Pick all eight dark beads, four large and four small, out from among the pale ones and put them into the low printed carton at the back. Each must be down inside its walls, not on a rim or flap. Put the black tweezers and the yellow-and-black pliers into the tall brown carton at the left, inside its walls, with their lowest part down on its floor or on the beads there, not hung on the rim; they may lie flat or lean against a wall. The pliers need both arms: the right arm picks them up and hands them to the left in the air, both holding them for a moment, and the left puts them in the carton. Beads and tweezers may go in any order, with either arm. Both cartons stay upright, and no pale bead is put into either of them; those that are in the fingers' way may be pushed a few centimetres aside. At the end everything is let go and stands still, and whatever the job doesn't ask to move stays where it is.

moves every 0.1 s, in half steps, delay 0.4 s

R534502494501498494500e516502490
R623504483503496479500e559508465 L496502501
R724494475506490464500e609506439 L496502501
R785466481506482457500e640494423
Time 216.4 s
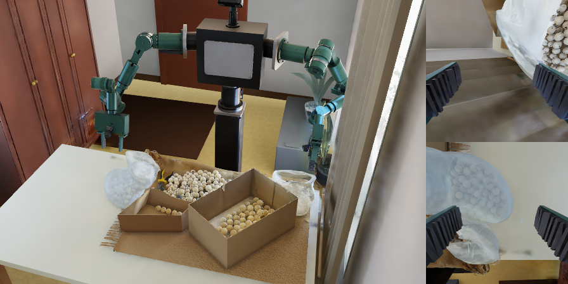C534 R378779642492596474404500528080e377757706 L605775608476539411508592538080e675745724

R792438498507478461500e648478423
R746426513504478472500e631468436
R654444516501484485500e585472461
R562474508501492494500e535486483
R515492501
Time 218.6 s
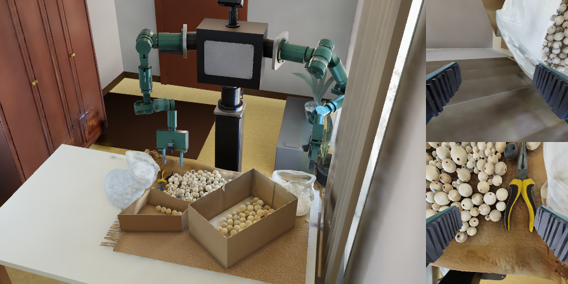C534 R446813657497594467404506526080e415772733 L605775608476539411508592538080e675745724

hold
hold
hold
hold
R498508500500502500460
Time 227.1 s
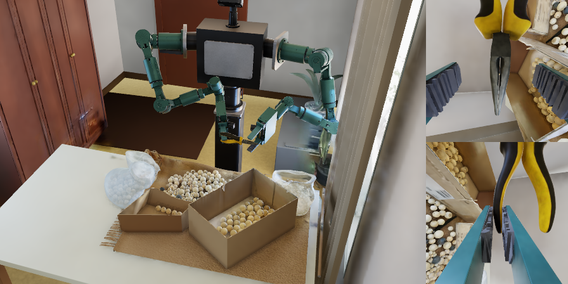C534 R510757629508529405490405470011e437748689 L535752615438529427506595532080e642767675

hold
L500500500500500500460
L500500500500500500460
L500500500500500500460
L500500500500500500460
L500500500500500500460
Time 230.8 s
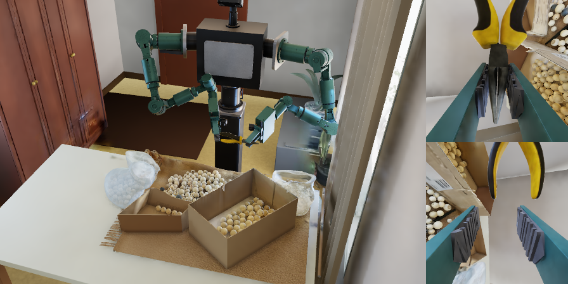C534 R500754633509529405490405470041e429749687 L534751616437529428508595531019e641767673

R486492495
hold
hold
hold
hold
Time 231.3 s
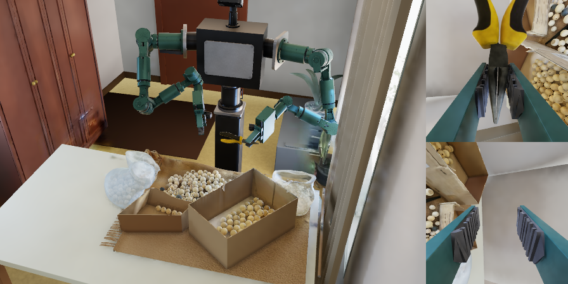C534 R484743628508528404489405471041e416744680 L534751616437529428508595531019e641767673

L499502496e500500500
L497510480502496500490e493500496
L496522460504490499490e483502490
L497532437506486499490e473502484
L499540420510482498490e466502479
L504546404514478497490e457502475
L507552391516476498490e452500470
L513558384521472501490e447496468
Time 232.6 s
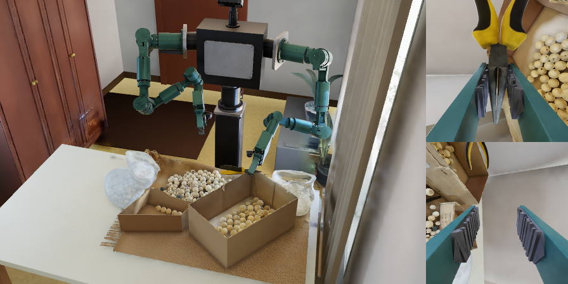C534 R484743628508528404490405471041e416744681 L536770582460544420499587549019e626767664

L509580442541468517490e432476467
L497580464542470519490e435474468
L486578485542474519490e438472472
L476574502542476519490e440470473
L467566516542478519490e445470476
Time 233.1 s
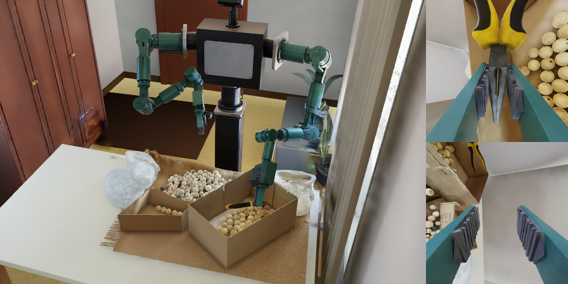C534 R484743628508528404490405471041e416744681 L542791558479567429472565570019e610763655

L459556528539482517490e450470479
L457548535535486516490e455474484
L457538537530488513490e464478488
L461528534523490511490e471480491
L469516526516494508490e480486494
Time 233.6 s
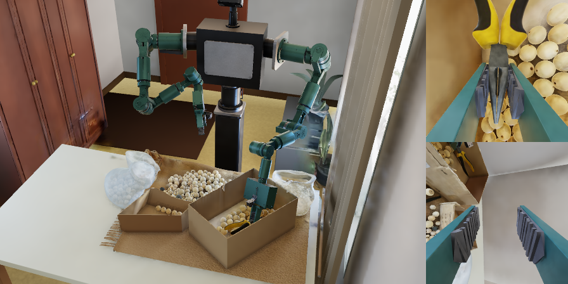C534 R484743628508528404490405471041e416744681 L538812557480587455446529579019e594756648

L483510516509498504490e489492497
L493502506e496496499
hold
hold
hold
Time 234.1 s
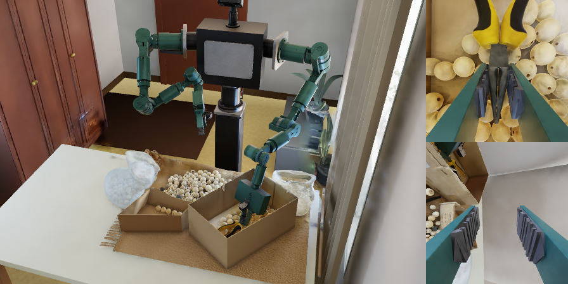C534 R484743628508528404490405471041e416744681 L530821565475593473437505577019e587751646

hold
L500500500500500500522
L500500500500500500522
L500500500500500500517
L500500500500500500506
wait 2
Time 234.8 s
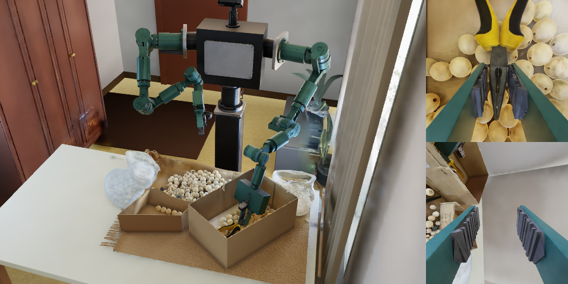C534 R484743628508528404490405471041e416744681 L529821566475593474437505577028e586751645

hold
L511456512
L520410522
L527398528499506502500
L533402533495514503500
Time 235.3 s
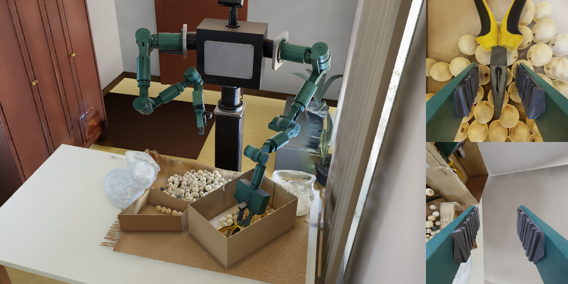C534 R484743628508528404490405471041e416744681 L529821566474593474437505577040e586751645

L534404537492518502500
L532404540492518502500e532508494
L525406552490522502500e532508496
L517412562488526503500
L507420572489530505500
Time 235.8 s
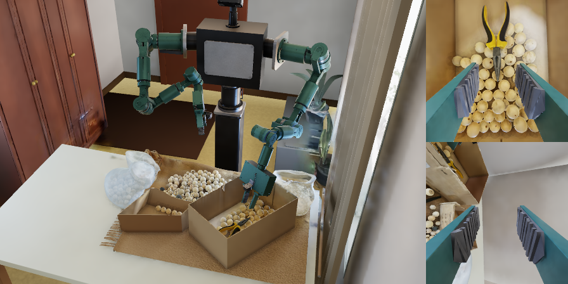C534 R484743628508528404490405471041e416744681 L534797572470591472442506581040e591754648

L504422577487532505500
L503458547492518502500
L501492512
hold
hold
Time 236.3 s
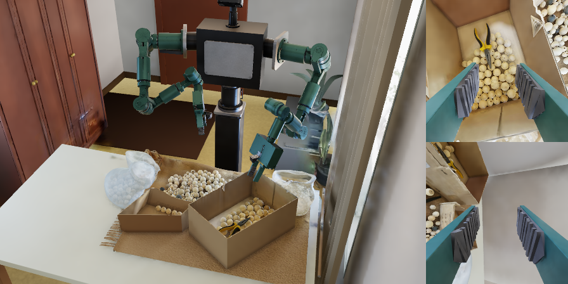C534 R484743628508528404490405471041e416744681 L539772588460587471463513592040e596757648

R503502495501500498500e502500500
R509512486503502495500e504498499
R516526473504504493500e506498499
R522540462508506490500e508496498
R523554451513508487500e509494496
R525568442516510482500e511494495
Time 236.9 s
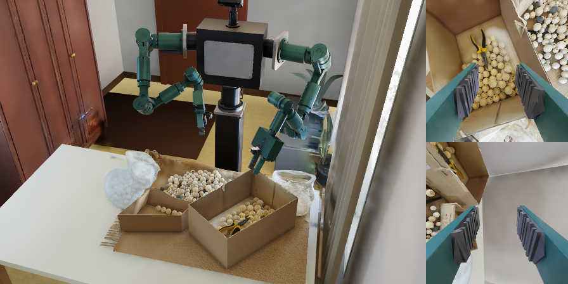C534 R484744628508529405489405470041e416744680 L539769591458586471467515593040e597757649

R522580437519512477500e511492495
R517592434524516474500e513492493
R511600434527520469500e515490494
R505606437528524464500e515490494
R497610443529528460500e515490494
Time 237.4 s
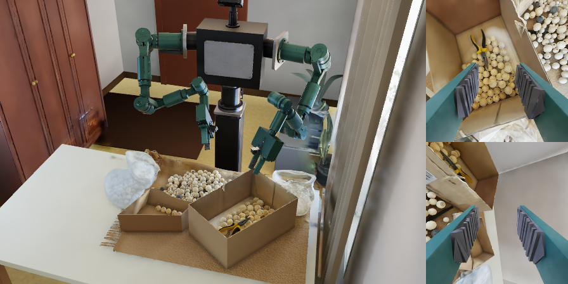C534 R490758615506538408474412461041e418743680 L539769591458586471467515593040e597757649

R492610450531532458500e515490494
R486606458530536456500e517490494
R484600467529540456500e515490494
R482592476527540457500e515490494
R481582482525540459500e511490495
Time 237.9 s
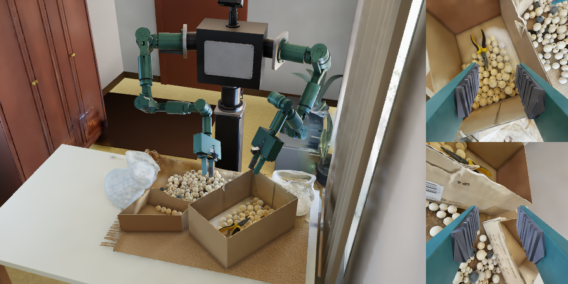C534 R491787599503560420438438452041e422741678 L539769591458586471467515593040e597757649

R480570486522538464500e511490495
R484558492517534467500e509492496
R486546495512530474500e507494496
R489532497510522481500e508496498
R495516497505512488500e504498499
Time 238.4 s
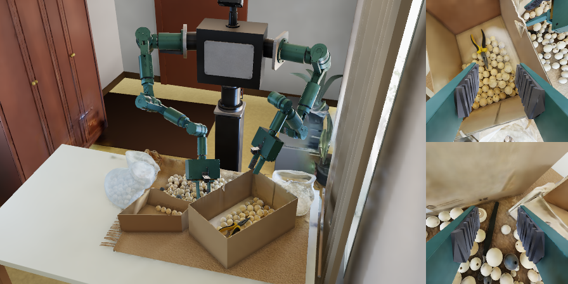C534 R486811591504577436406480471041e426739677 L539769591458586471467515593040e597757649

R498506499501506496500e502498500
hold
hold
hold
hold
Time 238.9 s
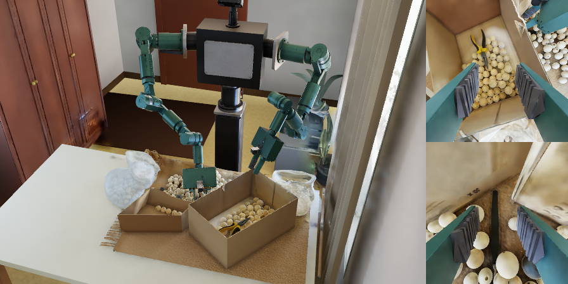C534 R484820590506581442401500490041e427737676 L539769591458586471467515593040e597757649

R504510501498498500481
R506522501496498501481
R505516503496500501488
R504510499
R503510495
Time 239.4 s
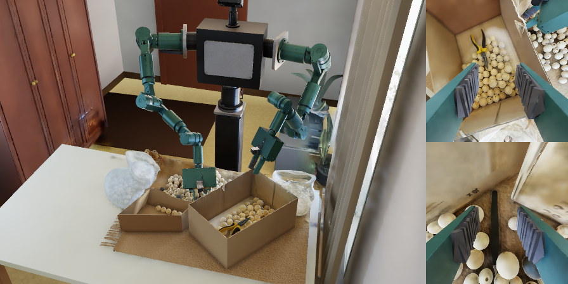C534 R484820590506581442400500491041e427737676 L539769591458586471467515593040e597757649

R501514498
R501516498
R500516498
R502516500
R502508500
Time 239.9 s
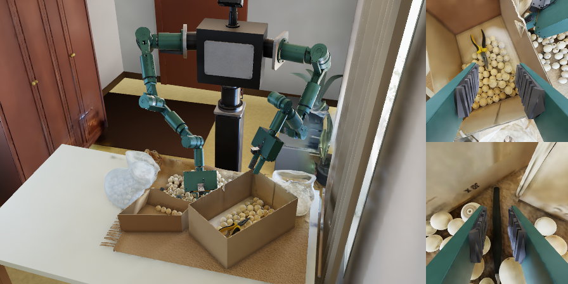C534 R485825590506580440400500490023e431737677 L539769591458586471467515593040e597757649

R500508500
R498512500
R499510502
R500506502
R500508502
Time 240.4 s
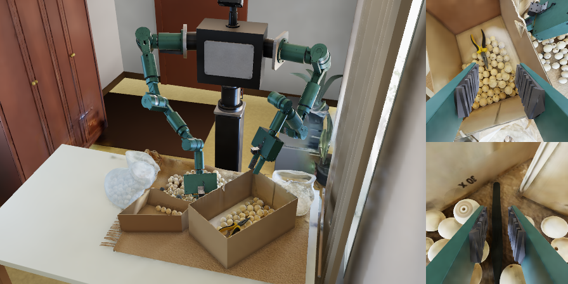C534 R485828590506580440400500490023e434737677 L539769591458586471467515593040e597757649

R502504500
hold
R500502500500500500478
R498502500500500500478
R498500500500500500487
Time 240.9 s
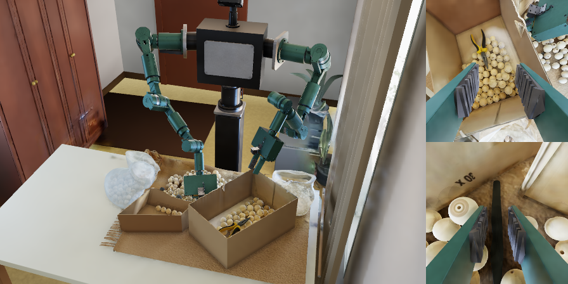C534 R485830589506580440401500490023e436736678 L539769591458586471467515593040e597757649

R500500502500500500489
R500500500500500500489
R500500500500500500489
R499480504
R500460508
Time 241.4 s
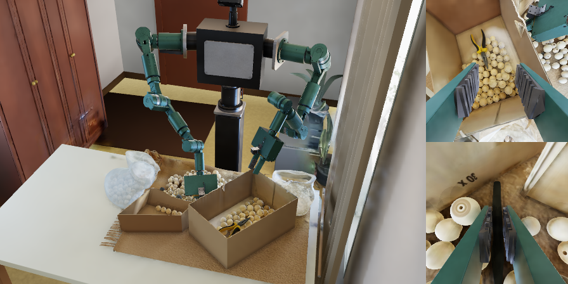C534 R485830589506580440401500490013e436736678 L539769591458586471467515593040e597757649

R495476505
R496496501
hold
hold
R499470515497486503490
R499442529493470506490
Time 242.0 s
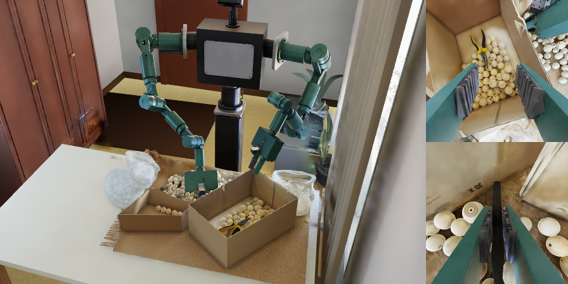C534 R485825590506580440401500489013e430738677 L539769591458586471467515593040e597757649

R490440533494466510490
R491440531494468510490
R495434524494468508490
R494430518492468508490
R495428512492468508490
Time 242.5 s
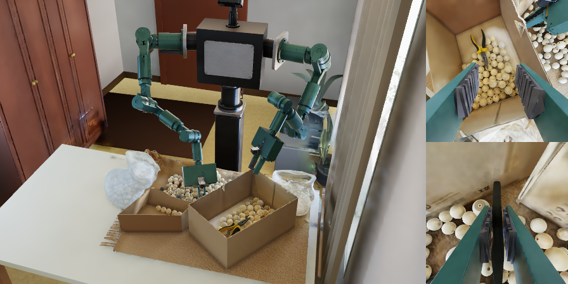C534 R486817594513578439403497476013e419739677 L539769591458586471467515593040e597757649

R497428505494466508490
R498426500494466508490
R498426499492468508490
R506428501491468506490
R513430503491468506490
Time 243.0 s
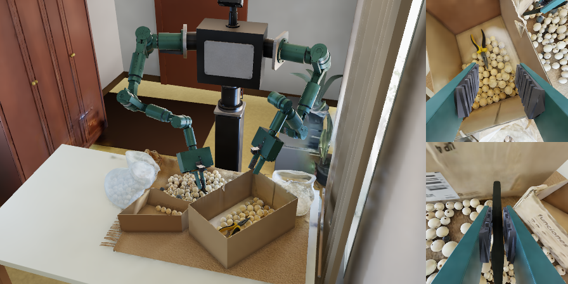C534 R485801600524576440414488450013e403735673 L539769591458586471467515593040e597757649

R515442505492468508490
R518456506494468508490
R520462507494468508490
R525462508494466508490
R527464510494466508490
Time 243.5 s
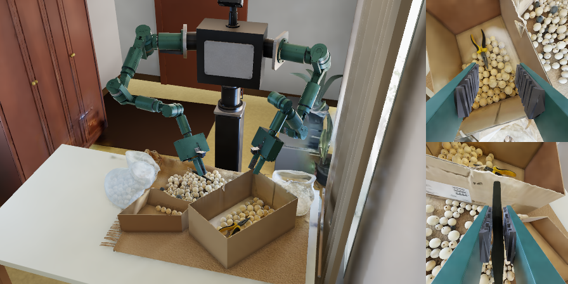C534 R487781601538574445437477426013e393721667 L539769591458586471467515593040e597757649

R529464511493468506490
R531464511493468506490
R531464511492468508490
R518478508495482505490
R505494503
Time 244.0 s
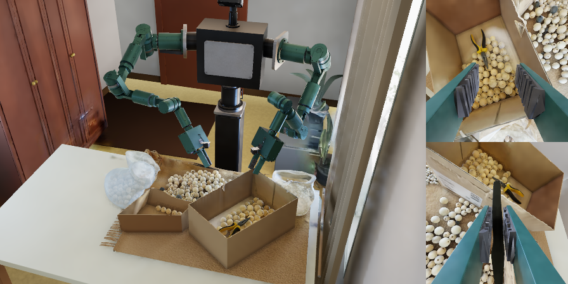C534 R493771603549574454466468412013e391712664 L539769591458586471467515593040e597757649

hold
hold
hold
L492500502498504500500e499500502
L469500507495518503500e491502506
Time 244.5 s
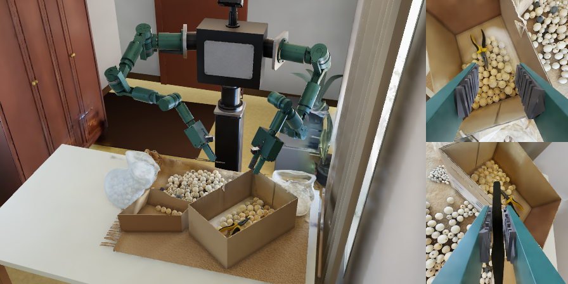C534 R498765605553574459483462409013e393707662 L539769591458586471467515593040e596757649

L442500514489532505500e484502512
L423500523485540506500e478502518
L412498529483546506500e474502521
L411496532481546509500e472502521
L419494530481540509500e476502520
L436496526485532508500e481502517
L461496518491520504500e488500511
